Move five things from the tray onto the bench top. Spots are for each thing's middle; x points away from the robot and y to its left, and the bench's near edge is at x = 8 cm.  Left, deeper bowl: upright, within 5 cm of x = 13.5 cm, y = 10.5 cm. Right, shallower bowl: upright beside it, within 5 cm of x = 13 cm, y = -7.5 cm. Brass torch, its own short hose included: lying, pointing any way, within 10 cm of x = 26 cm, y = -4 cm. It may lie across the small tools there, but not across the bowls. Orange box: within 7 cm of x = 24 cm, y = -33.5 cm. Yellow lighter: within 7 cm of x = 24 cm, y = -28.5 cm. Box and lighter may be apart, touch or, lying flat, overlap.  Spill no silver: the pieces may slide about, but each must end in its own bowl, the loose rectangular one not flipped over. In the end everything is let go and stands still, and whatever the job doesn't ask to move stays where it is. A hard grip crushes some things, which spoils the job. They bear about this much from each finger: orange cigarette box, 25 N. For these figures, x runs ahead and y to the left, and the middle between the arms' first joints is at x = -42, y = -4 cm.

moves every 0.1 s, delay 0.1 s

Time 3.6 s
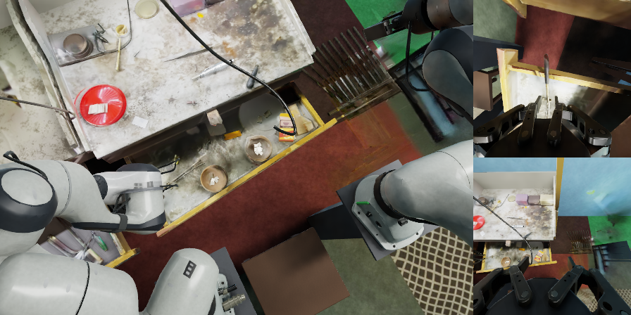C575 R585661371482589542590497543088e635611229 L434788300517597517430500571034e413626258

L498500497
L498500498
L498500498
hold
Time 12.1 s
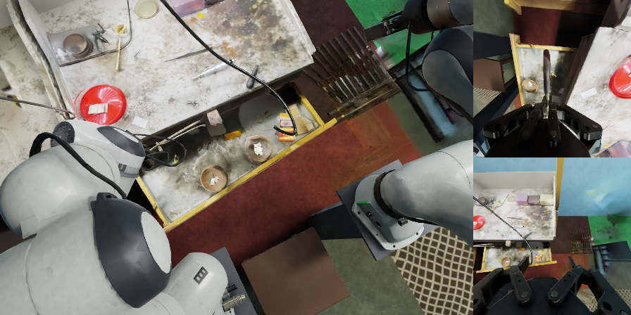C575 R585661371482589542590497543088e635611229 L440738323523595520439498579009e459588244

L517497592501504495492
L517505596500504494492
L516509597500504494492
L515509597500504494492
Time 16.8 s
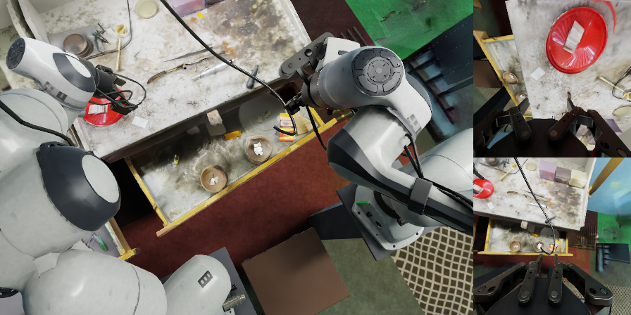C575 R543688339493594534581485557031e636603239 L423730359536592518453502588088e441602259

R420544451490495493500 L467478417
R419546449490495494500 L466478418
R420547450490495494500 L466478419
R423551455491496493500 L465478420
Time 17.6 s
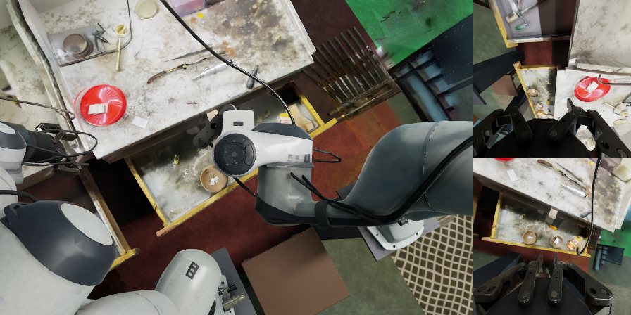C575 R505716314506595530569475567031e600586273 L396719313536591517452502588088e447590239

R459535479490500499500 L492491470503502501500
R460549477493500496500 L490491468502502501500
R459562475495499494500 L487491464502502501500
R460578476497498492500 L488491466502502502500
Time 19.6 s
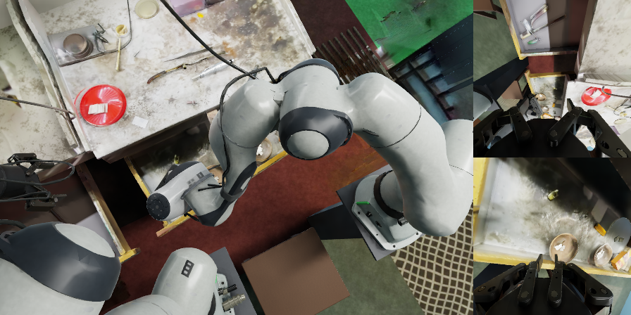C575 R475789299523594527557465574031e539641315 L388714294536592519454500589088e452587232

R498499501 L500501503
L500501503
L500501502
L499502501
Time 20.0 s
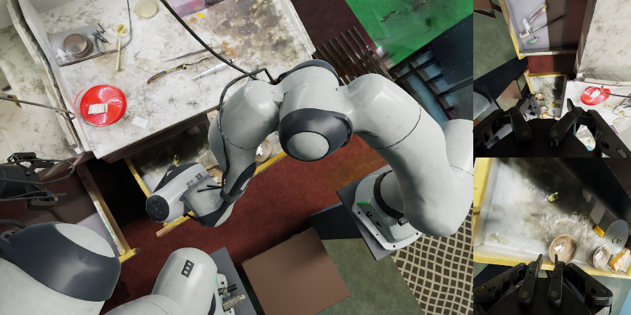C575 R474788299522593529556464574031e539641314 L388714294536591519453499588088e452587232

hold
hold
hold
hold
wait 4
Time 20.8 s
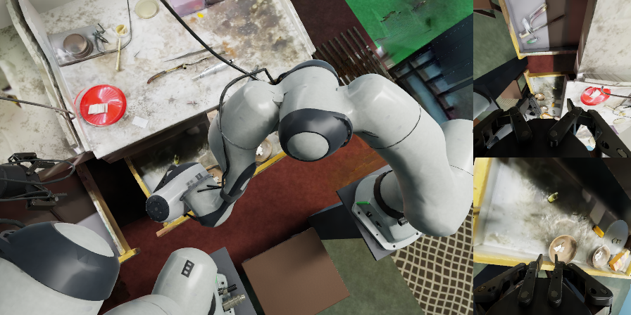C575 R474788300522593529556463574031e539641314 L388715294536591519453500588088e451587232

hold
L499498501
L499498501
L499498501
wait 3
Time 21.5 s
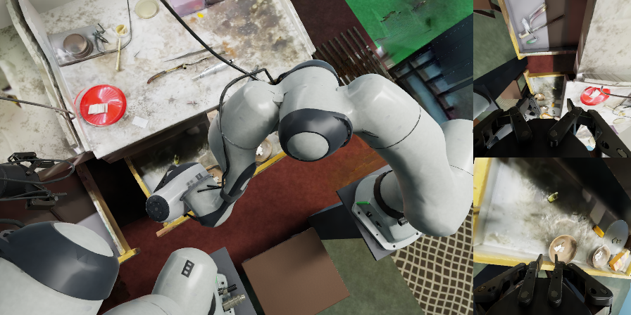C575 R474789300523593529556463574031e539641314 L388715295535591519453499588088e451587233

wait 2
R501507502
R502514504
R503521506
R503527507
R503526506
R502524505
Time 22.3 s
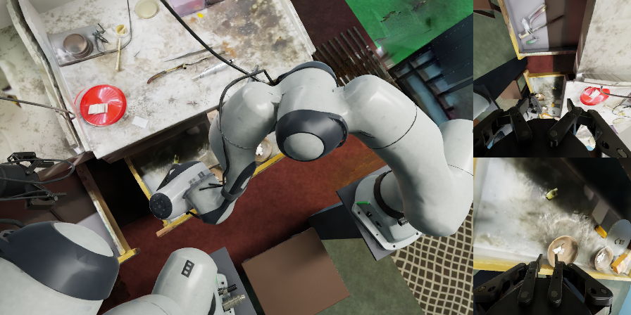C575 R476794302523593528556463574031e538644315 L388715295535591519453499589088e451587233

R501519503
R499515502
R498509501
R497504500
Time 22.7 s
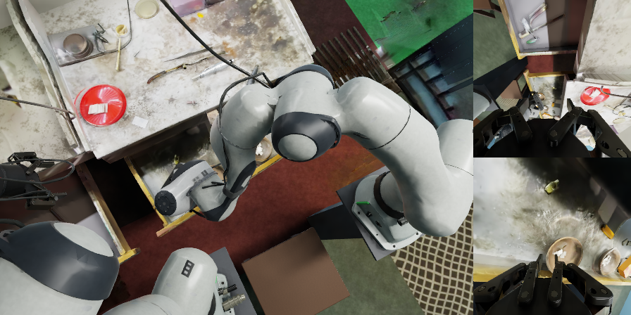C575 R478800303524593528556464574031e537648316 L388714295536591519454499589088e451587233

R496500499
R496499499
R497499499
R498499500
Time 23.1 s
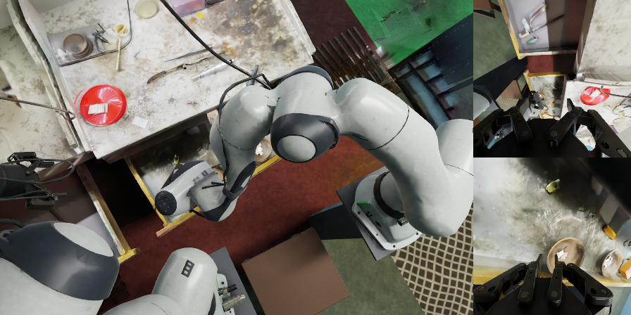C575 R477801303523593528556464574031e537649316 L388714295536591519454499589088e451587233

hold
hold
R500498501501501500469
R500498501501501500469
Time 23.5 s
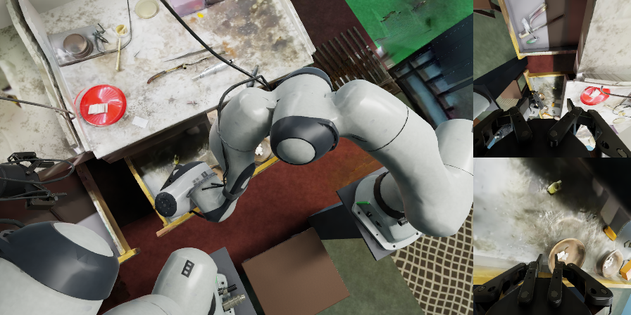C575 R477801303523593528556464575030e537649315 L388714295536591519454499589088e451587233

R501498501501501500472
R501498500501501500488
R502498500500501500491
R502498500500501500491
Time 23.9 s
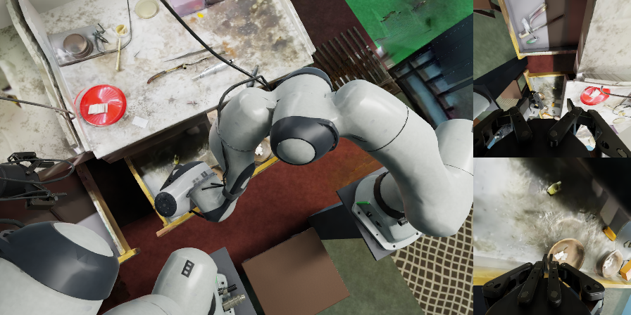C575 R476801303522593529556464575009e537649315 L388714295536591519454499589088e451587233

R502498500500501500491
R502498500
R502498500
R502498500
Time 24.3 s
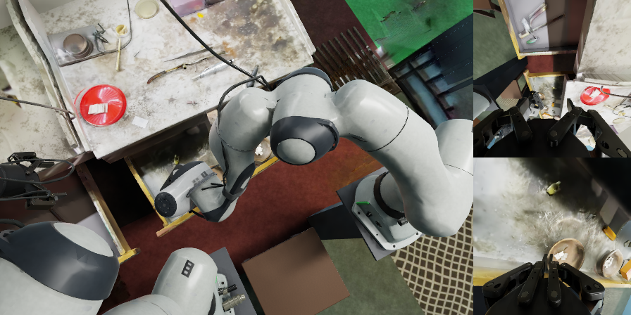C575 R476801303522593529557464574009e537649315 L388714295536591519454499589088e451587233

R502498500
R502491500
R501484500
R502473499
R503464498
R506464497
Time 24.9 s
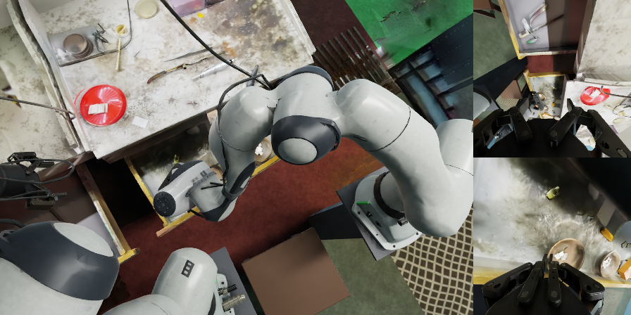C575 R475798304521593529557464574009e537647315 L388714295536591519454499589088e451587233

R508468497
R510479498499500497492
R511488498498500497492
R510495497497500497492
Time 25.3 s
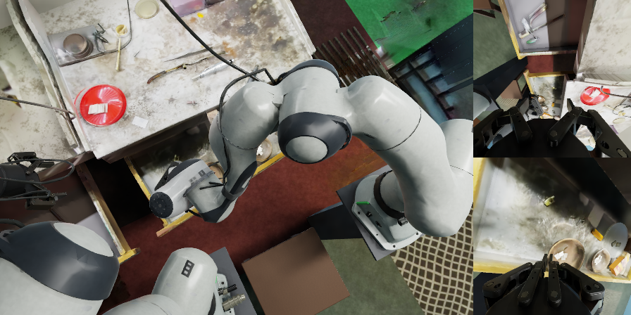C575 R474790304520593531557463573009e539641314 L388714295536591519454499589088e451587233

R509498496497501497492
R508498497497501497492
R507498496497501498492
R505498497497500498492
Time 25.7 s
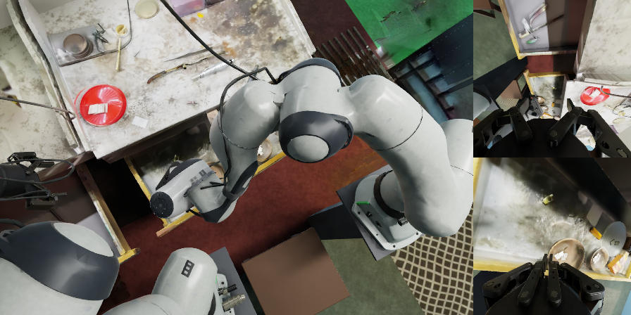C575 R475790303521593530557463573009e539640314 L388714295536591519454499589088e451587233

R503498498
R502498500
hold
hold
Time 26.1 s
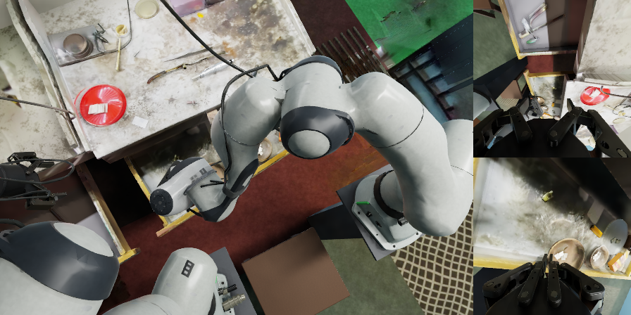C575 R477789303523593528557464574009e540640315 L388714295536591519454499589088e451587233

hold
hold
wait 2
R499491500
R500482500
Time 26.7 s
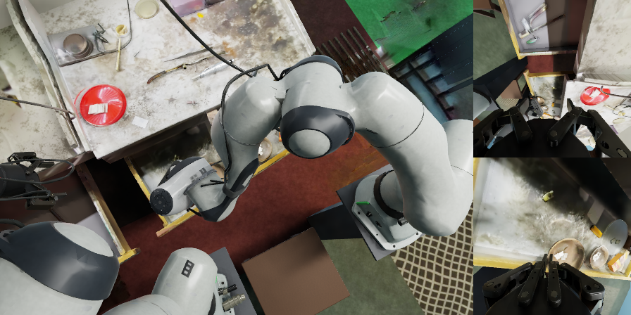C575 R477789303523593528556464574009e540639315 L388714295536591519453499589088e451587233

R500464500
R500449501
R501430502
R502417503500500502492
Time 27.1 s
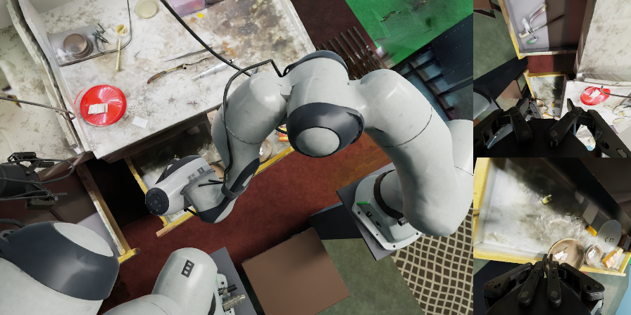C575 R476780302524593528556464574009e542633315 L388714295536591519453499588088e451587233

R502408505
R503405507
R495411520500499502492
R486418532
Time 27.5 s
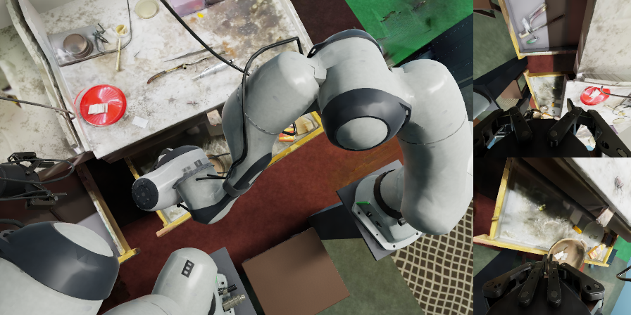C575 R475753302523594527557465574009e552616313 L388714295536591519453499588088e451587233

R471443551
R459465565498500502492
R447487573497501502492
R440503577497502501492
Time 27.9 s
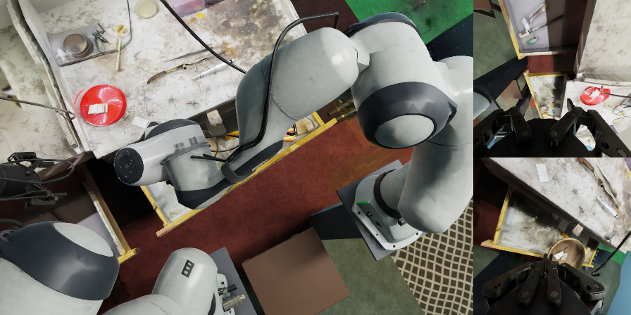C575 R470732317521593529555464575009e559608312 L388714295536591519453499588088e451587233

R436512578497502501492
R433518576496502501492
R435524570497502501492
R439527564
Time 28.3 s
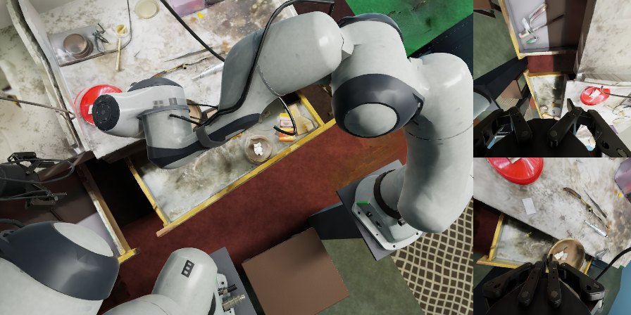C575 R458730340520594527556466576009e554616318 L388714295536591519453499588088e451587233

R452536544
R464543527
R475541514
R482535509
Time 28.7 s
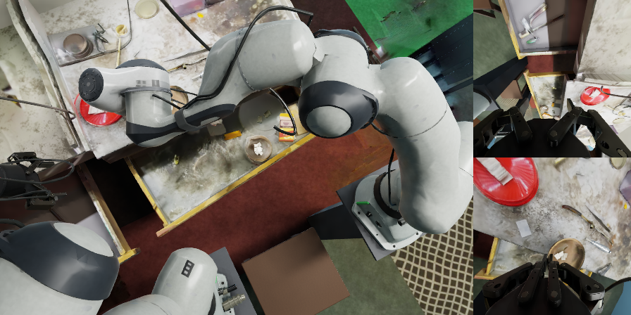C575 R448738352521595524557469576009e547630321 L388714295536591519453499588088e451587233

R485525509
R486518511503500501492
R487515512503500502492
R487515513503500502492
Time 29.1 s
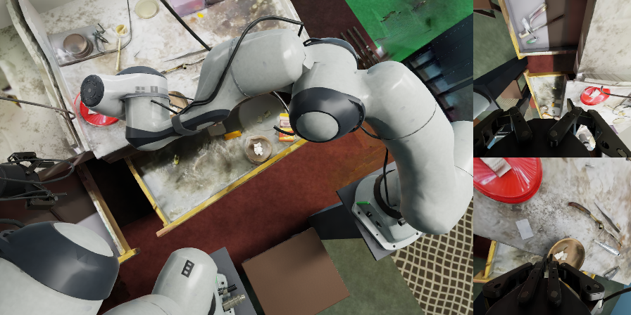C575 R447744351522595523556469576009e544635321 L388714295536591519453499588088e451587233

R487514513503500502492
R487514512503500502492
R486513512503500502492
R486512512503500502492
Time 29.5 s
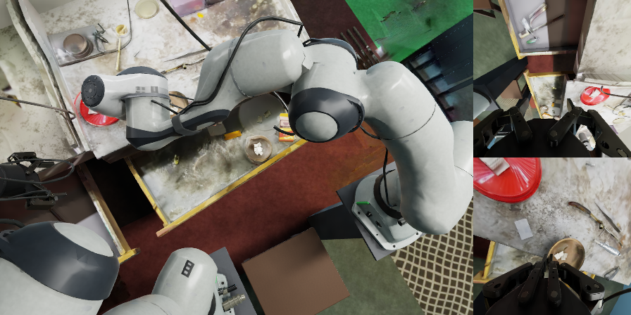C575 R447744351522595523556468576009e544635321 L388714295536591519453499588088e451587233

R486512512503500502522
R486511512503500502522
R487510511503500502522
R488507509502500502510
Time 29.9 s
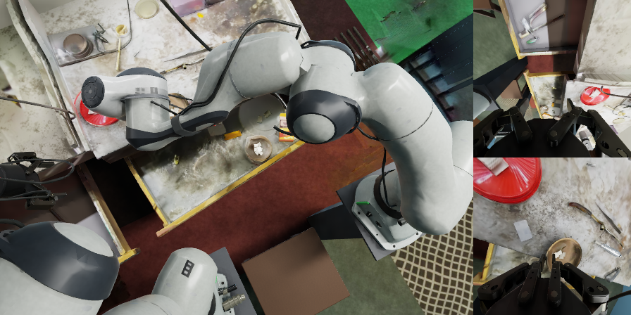C575 R446746352522595524556468576026e543637321 L388714295536591519453499588088e451587233

R491502507
R494498505
R497495504
R500495501
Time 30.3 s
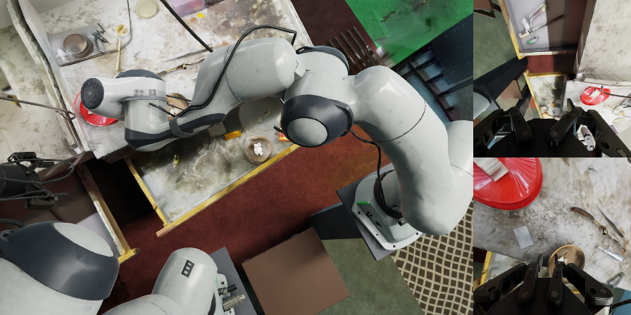C575 R444748354521595525557468576031e542641321 L388714295536591519453499588088e451587233

R502497499
R503498498
R504499498
R504499498
R504499498
R504499498
R504499498
R504499498
R503498499
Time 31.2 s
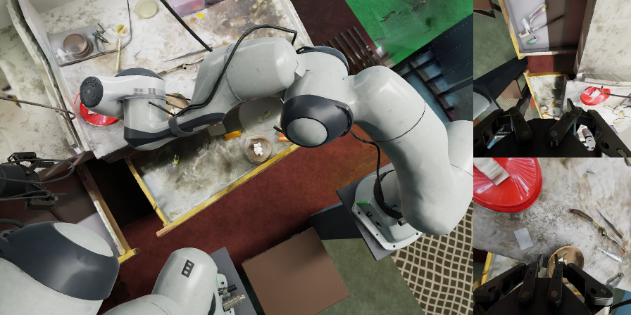C575 R443748355520595525557468576031e542641321 L388714295536591519453499589088e451587233

R503497499
R502497500
R502498500
hold
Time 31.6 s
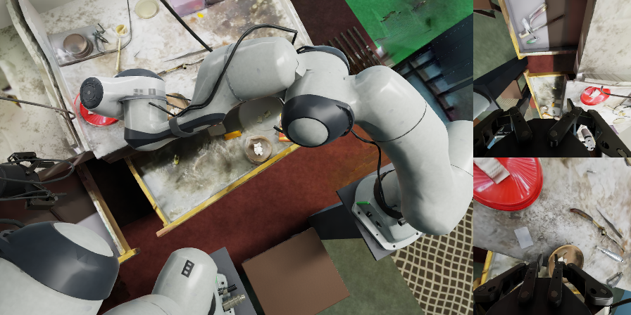C575 R443747354520595525557467576031e542640321 L388714295536591519453500589088e451587233

hold
hold
hold
hold
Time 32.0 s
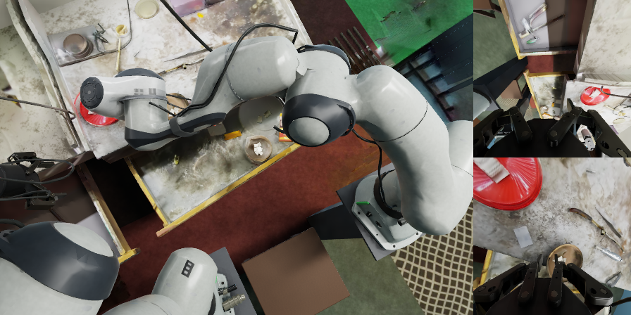C575 R444747354521594525557467576031e542640321 L388714295536591519453500589088e451587233

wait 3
R498500499
hold
hold
R496489496
R494478494
R503463482
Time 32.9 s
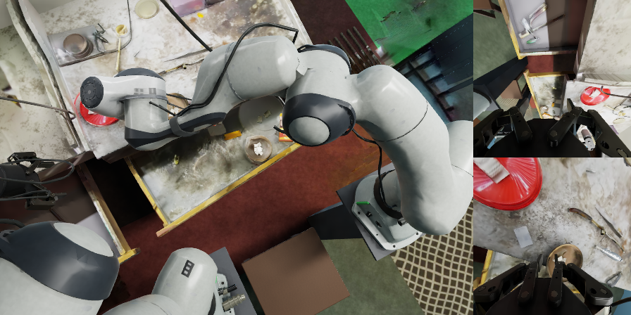C575 R444747354520595525557468576031e542639321 L388714295536591519453500589088e451587233

R513451472501501499500
R539463460502501498500
R563480453504501497500
R582496450504502496500
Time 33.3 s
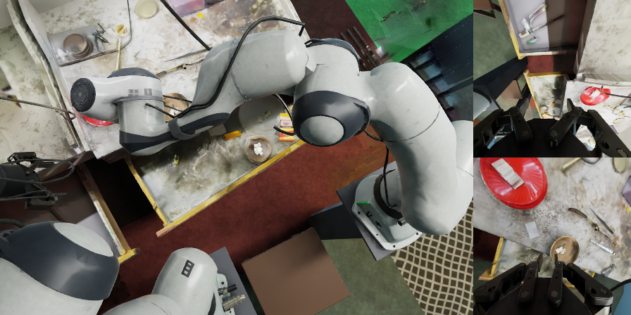C575 R445736346520594526556467576031e546630318 L388714295536591519453500589088e451587233

R592506451504502497500
R595511454504502497500
R594512456504502498500
R589521463504501498500
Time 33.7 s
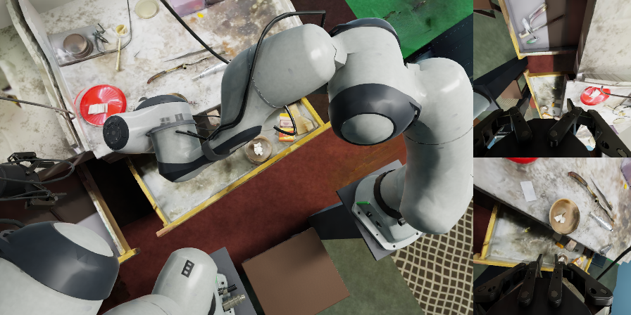C575 R468738331524592530555462574031e555613314 L388714295536591519453500589088e451587233

R583531470504501498500
R573546485505501498500
R562558498506501499500
R551569507506500499500
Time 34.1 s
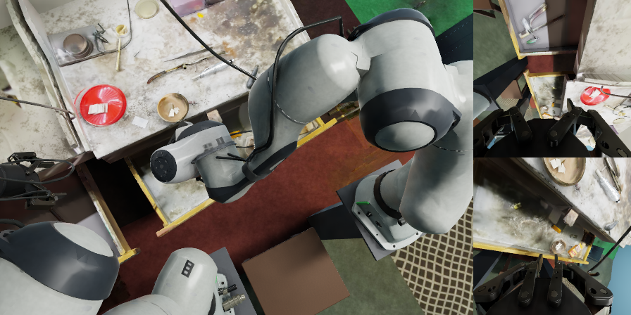C575 R493749320528590533553457572031e561605310 L388714295536591519453500589088e451587233

R543576510505500499500
R534580510504500499500
R528583510503500499500
R519575509
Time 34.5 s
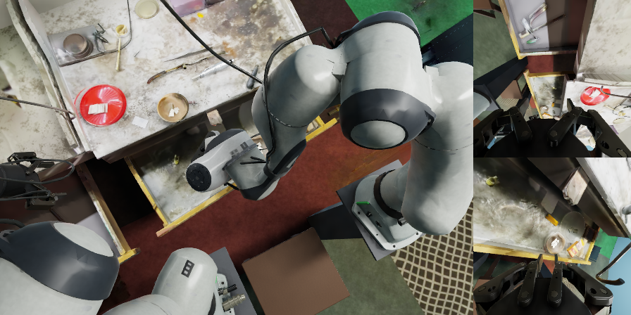C575 R510769323530588537552452570031e557611313 L388714295536591519453500589088e451587233

R513567509
R502550509
R495537509
R489523508502500502500
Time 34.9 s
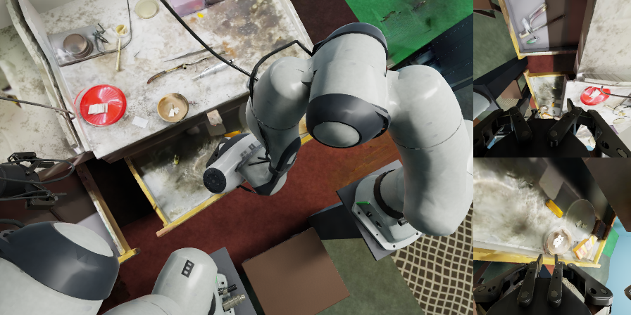C575 R518787325532587537552451570031e549621316 L388714295536591519453500589088e451587233

R487513506503499503500
R486508506503499503500
R488506505503499502500
R489506505502499502500
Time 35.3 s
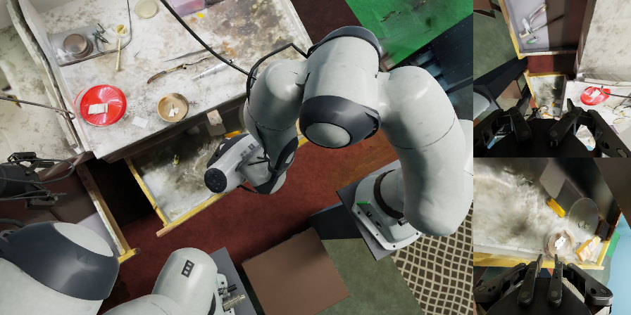C575 R518790325532587537552451570031e548624317 L388714295536591519453500589088e451587233

R489506505502499502500
R491506504
R494506502
R497505500
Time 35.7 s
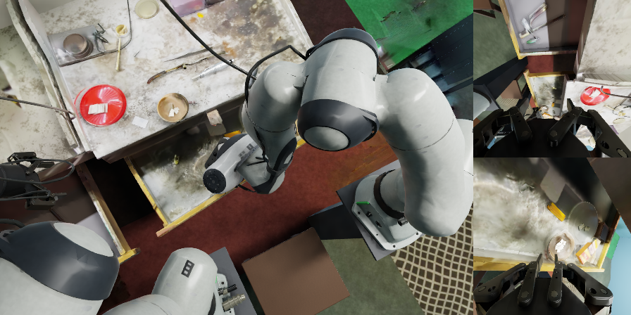C575 R516790326530587538553451570031e547625316 L388714295536591519453500589088e451587233

R499504500
hold
hold
R501498500
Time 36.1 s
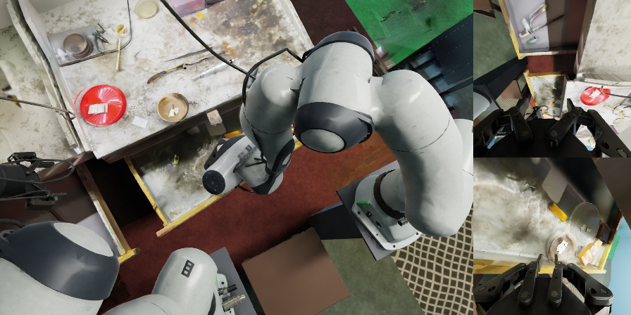C575 R515792326530587539552451570031e546626316 L388714295536591519453500589088e451587233

R501498500
R501498500
R501498500
R501498500
R501498500
R501498500
R501498500
R501498500
R501498500
R501498500
R501498500
R501498500
R502504503
R503510506
R505517510
R507525512
R508529510
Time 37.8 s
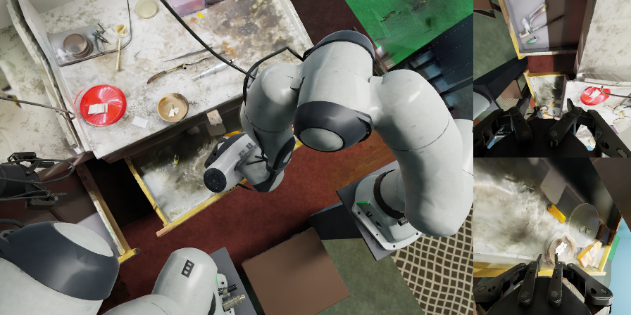C575 R516792329529587539552451570031e546627316 L388714295536591519453500589088e451587233

R507531508
R504529507
R501526506
R498521504
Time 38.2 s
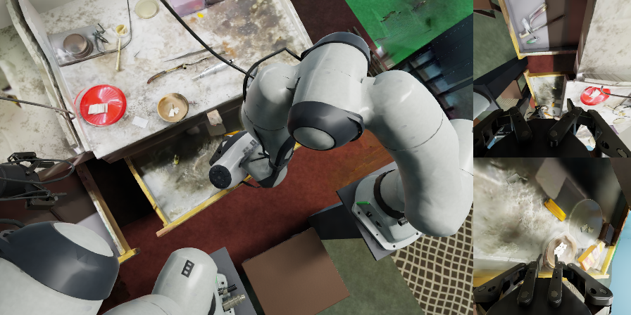C575 R519798331530587539552451570031e545630318 L388714295536591519453500589088e451587233

R497516503
R496512502
R496510502
R496510502
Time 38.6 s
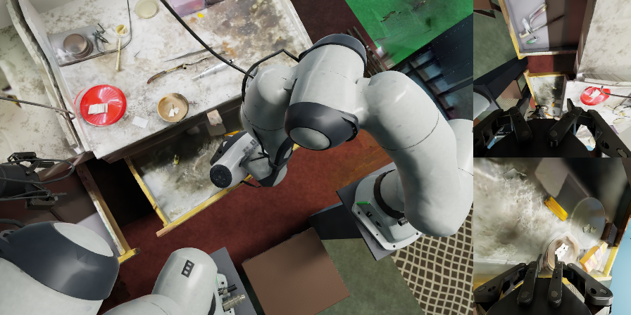C575 R519800331530587538552451570031e544633319 L388714295536591519453500589088e451587233

R497510502
R497509501
R498508500
R499505500501500500470
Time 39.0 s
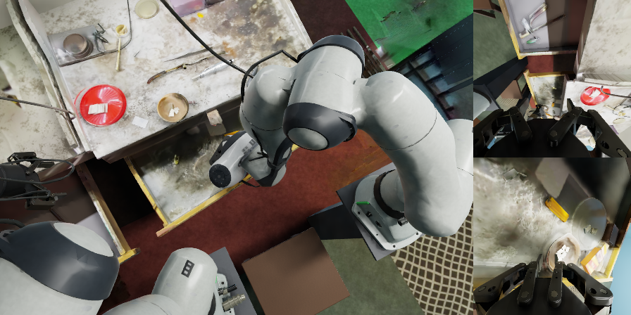C575 R519801332530587538553451570031e543634319 L388714295536591519453500589088e451587233

R499502500501500500470
R499499500501500500472
R499497500501500500488
R499497500500499500489
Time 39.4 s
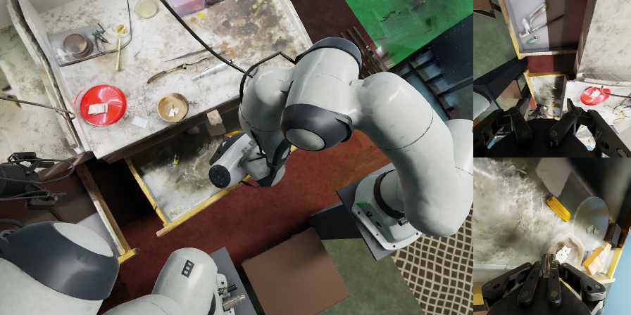C575 R519803332530587538553451569012e543635319 L388714295536591519453500589088e451587233

R499497500500499500489
R499497500
R499497500
R499497500
R499497500
R499490500
R499483500
R499471499
R500460499
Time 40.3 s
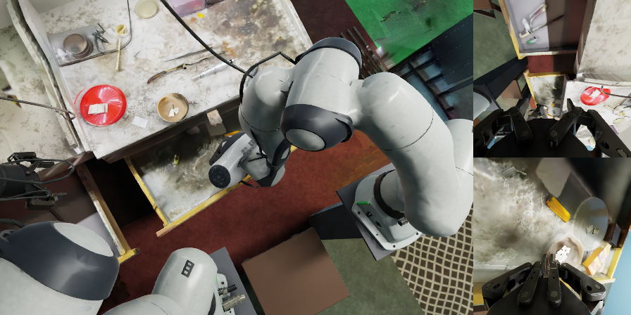C575 R518803332530587539553451569011e543635319 L388714295536591519453500589088e451587233

R502458498
R507458497
R512465496499500497490
R514473496499500496490
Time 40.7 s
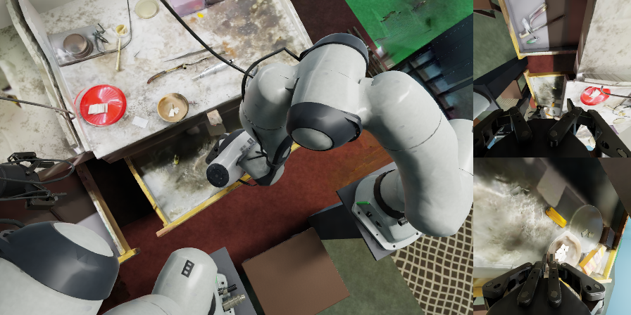C575 R515797333527588540554452569010e545631318 L388714295536591519453500589088e451587233

R515479496499500496490
R515483496499500495490
R514484497499500496490
R513483497499500496490
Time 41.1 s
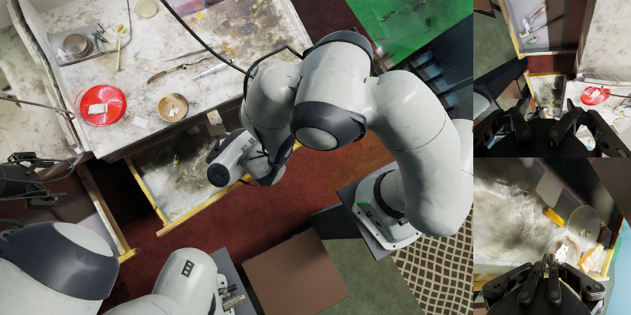C575 R516795332527588540554452569010e546628317 L388714295536591519453500589088e451587233

R510484498499500497490
R507486499
R504491500
R502497501
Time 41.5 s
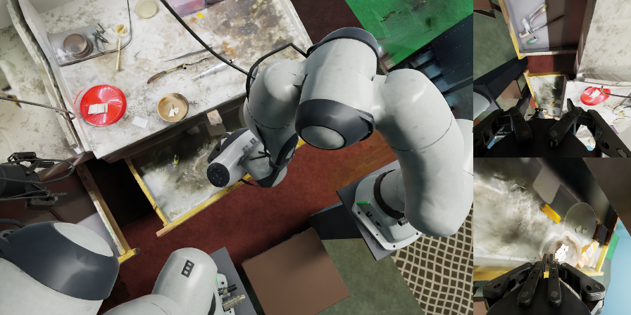C575 R518791332530587539553451569010e547625317 L388714295536591519453500589088e451587233

hold
R499505499
R498505499
R497505499
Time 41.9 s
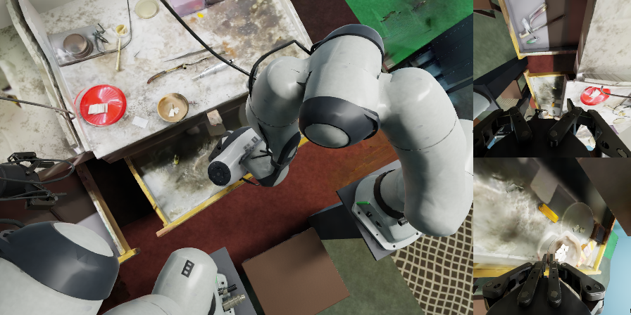C575 R519789332530587539553451569010e548624317 L388714295536591519453500589088e451587233

R497505499
R498505499
R498505499
R497505500
R497504500
R496504500
R496503500
R497502500
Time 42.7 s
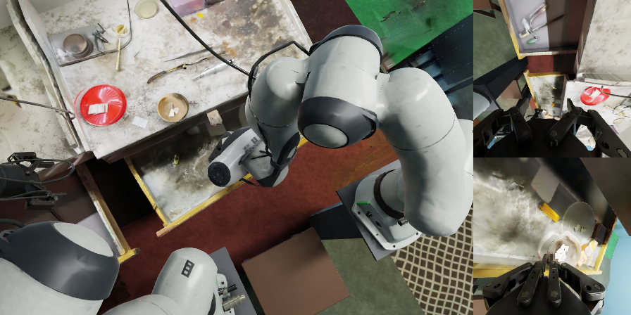C575 R519790332531587539553451569010e548624317 L388714295536591519453500589088e451587233

R498501500
hold
hold
hold
